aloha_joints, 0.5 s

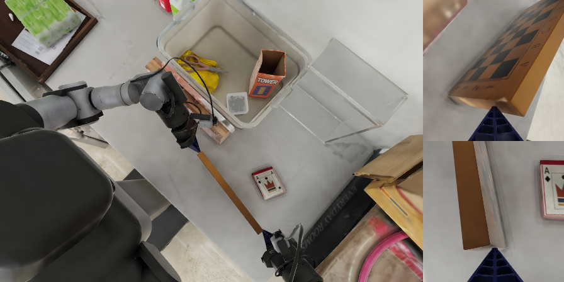R joints 1 -91 29 -74 36 -68 -21, 223 -438 145, 10 64 -76, 94 -32 -14, 0. L joints -31 21 -29 -101 66 81 90, 278 -75 143, -12 -72 -69, -67 -45 59, 0. Camera 249 -168 1019, 10 9 -99, 68 -74 0
[-0.544, 0.359, -0.510, -1.763, 1.150, 1.411, 1.565, 0.00, 0.014, -1.593, 0.500, -1.290, 0.629, -1.193, -0.366, 0.00]

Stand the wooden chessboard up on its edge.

[-0.543, 0.372, -0.493, -1.752, 1.185, 1.406, 1.602, 0.00, -0.043, -1.549, 0.510, -1.199, 0.644, -1.278, -0.377, 0.00]
